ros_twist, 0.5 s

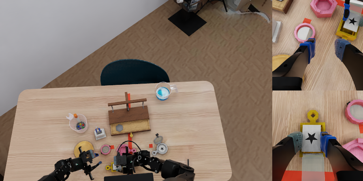R 169 68 39, -2 71 -71, 100 1 -1, 30. L 202 163 75, 31 -72 -62, -92 -39 0, 33. Camera -29 -26 1299, 44 -2 -90, -6 -100 -1

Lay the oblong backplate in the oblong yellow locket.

right_twist: {linear: {x: 0.000, y: 0.000, z: 0.000}, angular: {x: 0.00, y: 0.00, z: 0.00}}
right_gripper: {position: 0.024}
left_twist: {linear: {x: 0.000, y: 0.000, z: 0.000}, angular: {x: 0.00, y: 0.00, z: 0.00}}
left_gripper: {position: 0.034}
